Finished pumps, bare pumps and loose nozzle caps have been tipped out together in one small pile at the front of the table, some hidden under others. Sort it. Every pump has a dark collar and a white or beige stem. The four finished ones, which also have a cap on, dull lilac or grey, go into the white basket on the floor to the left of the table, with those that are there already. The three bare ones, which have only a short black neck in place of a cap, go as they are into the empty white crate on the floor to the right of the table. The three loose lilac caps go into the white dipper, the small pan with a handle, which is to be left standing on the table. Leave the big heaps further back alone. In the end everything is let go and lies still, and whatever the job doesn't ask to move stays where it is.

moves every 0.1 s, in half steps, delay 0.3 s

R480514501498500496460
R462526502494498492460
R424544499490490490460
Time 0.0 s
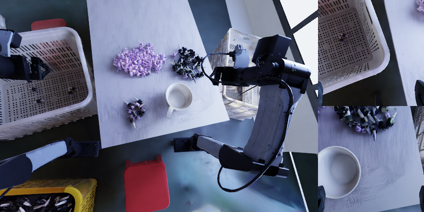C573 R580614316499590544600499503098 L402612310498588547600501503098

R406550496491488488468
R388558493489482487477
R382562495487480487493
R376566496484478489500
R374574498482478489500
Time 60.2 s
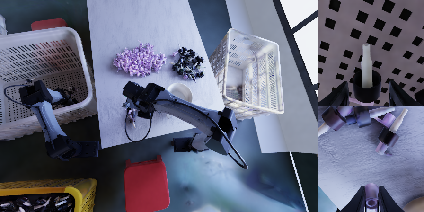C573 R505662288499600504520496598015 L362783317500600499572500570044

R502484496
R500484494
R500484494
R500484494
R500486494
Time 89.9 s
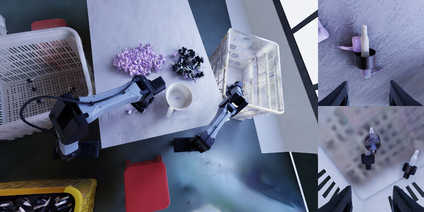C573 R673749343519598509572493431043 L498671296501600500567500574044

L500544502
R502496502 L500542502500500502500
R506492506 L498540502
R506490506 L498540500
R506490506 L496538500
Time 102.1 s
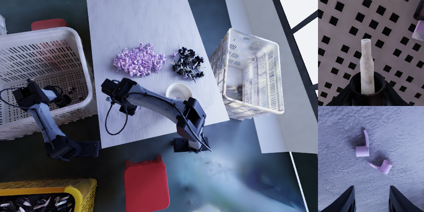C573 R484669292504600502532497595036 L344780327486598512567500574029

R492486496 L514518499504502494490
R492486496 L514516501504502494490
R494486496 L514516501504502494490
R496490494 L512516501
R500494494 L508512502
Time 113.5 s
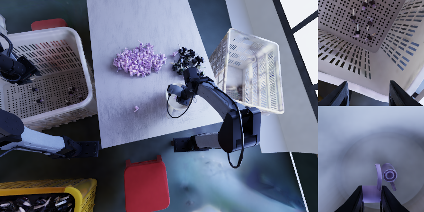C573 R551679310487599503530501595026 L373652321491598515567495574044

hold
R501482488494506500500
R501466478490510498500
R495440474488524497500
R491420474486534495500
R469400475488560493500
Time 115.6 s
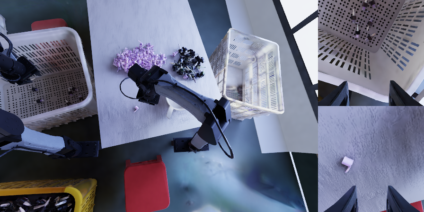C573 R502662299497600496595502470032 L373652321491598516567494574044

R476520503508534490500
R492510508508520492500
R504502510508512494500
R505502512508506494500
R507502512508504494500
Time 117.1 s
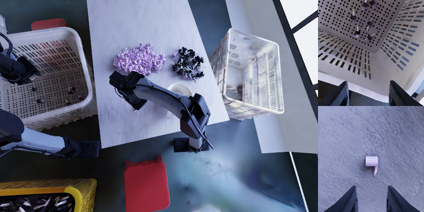C573 R489668297503600498575497434032 L373652321491598516567494574044

hold
R494516504502500504500
R488530507504498508500
R490544504504498506500
R496552500
R498548500
R498546500
R500542500
R500538500
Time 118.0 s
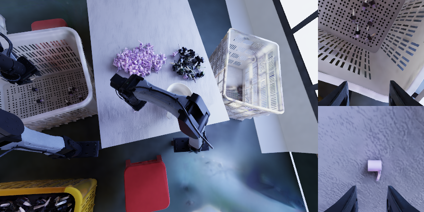C573 R489674298501600499575499434032 L373652321491598516567494574044

R500536500
R500534500
R502532500
R502530498500500498500
R504528496
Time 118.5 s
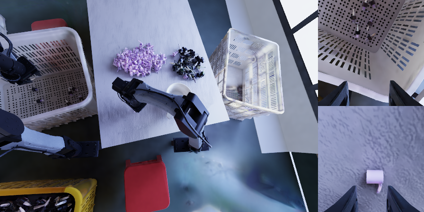C573 R489680297500600500575499434032 L373652321491598516567494574044

R506526496498500498500
R508520496
R508514498
R508512498
R508510498
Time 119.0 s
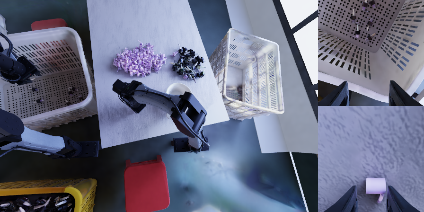C573 R489684297501600499576499434032 L373652321491598516567494574044

R508512498
R508512496
R506508498
R504504500
hold
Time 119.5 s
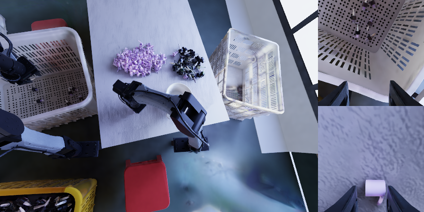C573 R489685297501600499576499434032 L373652321491598516567494574044

hold
hold
hold
hold
R500498500500498500478
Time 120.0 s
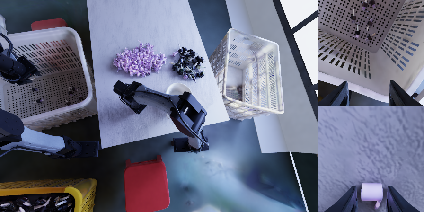C573 R489686297501600499576498434032 L373652321491598516567494574044

R500498500500498500478
R500498500500498500488
R500498500500500500493
R500500498500500500493
R500500498500500500493
R506484496498500496490
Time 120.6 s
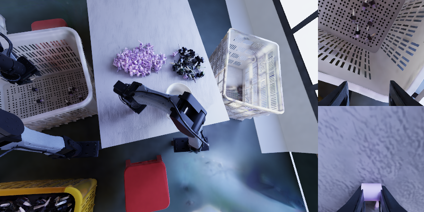C573 R489686297501600499576498435018 L373652321491598516567494574044

R512470493496500494490
R514446491496500494490
R512426493
R512396499500498500490
R512370505504496504490
R533364516508496510490
R559374525509496512490
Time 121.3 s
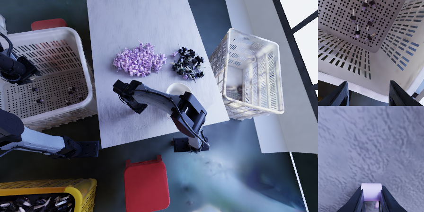C573 R491682295506600496576493435018 L373652321491598516567494574044

R583410526508500510490
R589444522506502506490
R560474507
R528486501
R504488498
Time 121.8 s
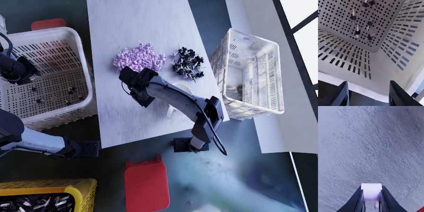C573 R499662300498600501576502435018 L373652321491598516567494574044

R500488496
R500486496
R498486496
R498486496
R498488496
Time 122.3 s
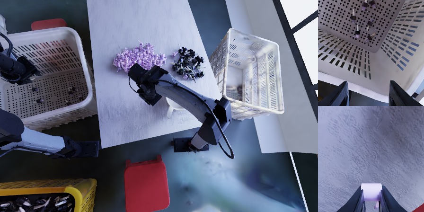C573 R505661302499600501575501434018 L373652321491598516567494574044

R500492498
hold
hold
hold
R534498508502496494490
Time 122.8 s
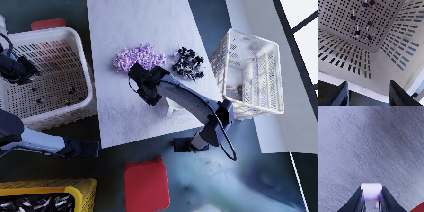C573 R505659301497600502576504435018 L373652321491598516567494574044

R565496517504492490490
R607488529507492486490
R634480542511492484490
R648482555517494485490
R650486559519492487490
R626526558519496489490
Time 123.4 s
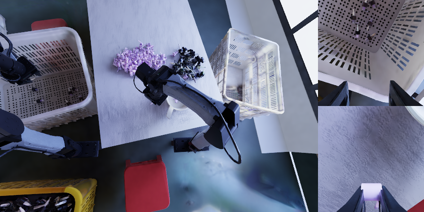C573 R515659303500600503577501437018 L373652321491598516567494574044

R599560558518498491490
R564584543514498493490
R534586536512498497490
R517570533512498501490
R509560530510500500490
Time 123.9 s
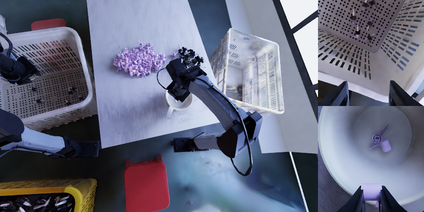C573 R543662310508599508575499434018 L373652321491598516567494574044

R509550524506500498490
R509548516502502496490
R507534514
R507522514
R505512516
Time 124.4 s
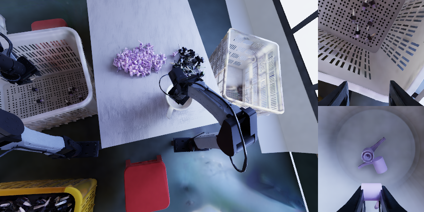C573 R547675310509599509577499436018 L373652321491598516567494574044

R505512514
R505510512
R505510512
R506510510
R504508506
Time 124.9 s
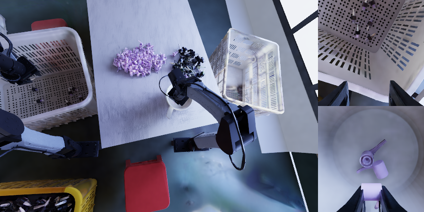C573 R547677310509599510577499436018 L373652321491598516567494574044

R502502504
hold
hold
hold
R500500500498500500516
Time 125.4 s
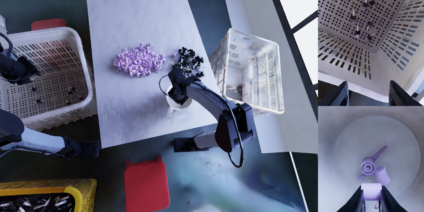C573 R547678311511599510576499435018 L373652321491598516567494574044

R500500500498500500516
R500500500498500500512
hold
hold
hold
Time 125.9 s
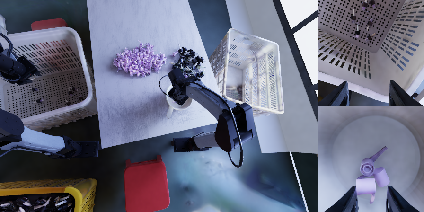C573 R548679311511599510576498435032 L373652321491598516567494574044

R502482492498498502500
R505466486494498502500
R505444484496498504500
R503424486498498508500
R504402490501496512500
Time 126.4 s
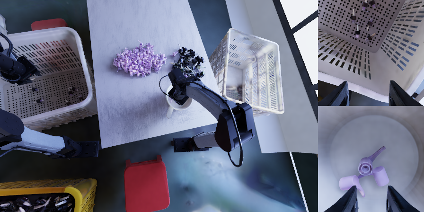C573 R548678311512599508576496435032 L373652321491598516567494574044

R506392490503494516500
R514396495507492518500
R520408497509492520500
R532434497511496521500
R538456500511500519500
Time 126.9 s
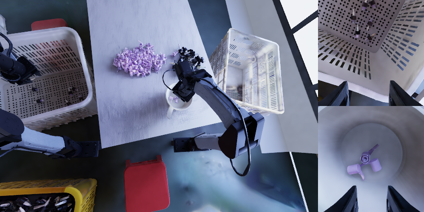C573 R550663312507599510577501436032 L373652321491598516567494574044

R522474497507498514500
R502486496506496510500
R488494495504494508500
R486494495504494506500
R488494495504496506500
